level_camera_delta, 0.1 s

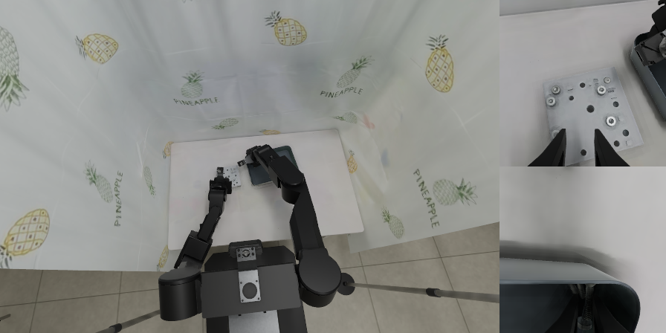R -11 1271 592, -27 93 26, -42 -36 83, 11. L -147 1160 436, 5 67 74, 100 0 -7, 21. Camera 1292, -1 92 40, 100 2 0

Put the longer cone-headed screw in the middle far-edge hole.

R502494502499500500499 L500500500500500500501
